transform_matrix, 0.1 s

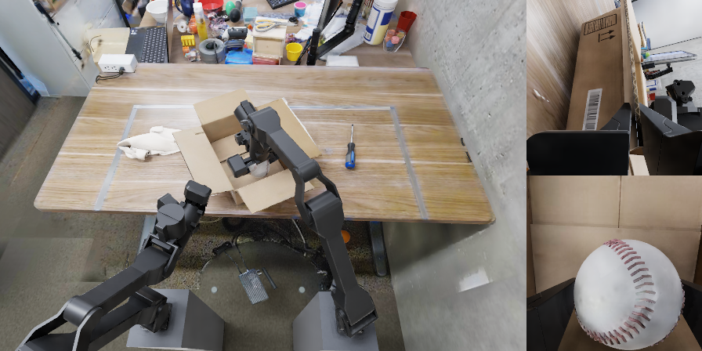R 424 -5 87, 12 6 -99, 50 -86 1, 70. L 308 143 141, 94 -23 -26, 18 -33 93, 3. Camera -83 -30 854, 53 1 -85, 2 -100 0
right matrix: 0.856 0.504 0.118 0.424 0.500 -0.864 0.063 -0.005 0.134 0.005 -0.991 0.087; gripper: 0.070
left matrix: 0.298 0.178 0.938 0.308 0.917 -0.327 -0.229 0.143 0.266 0.928 -0.261 0.141; gripper: 0.003

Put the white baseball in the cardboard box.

right matrix: 0.856 0.504 0.112 0.425 0.500 -0.864 0.061 -0.005 0.127 0.004 -0.992 0.068; gripper: 0.059
left matrix: 0.298 0.178 0.938 0.308 0.917 -0.327 -0.230 0.143 0.266 0.928 -0.261 0.142; gripper: 0.000
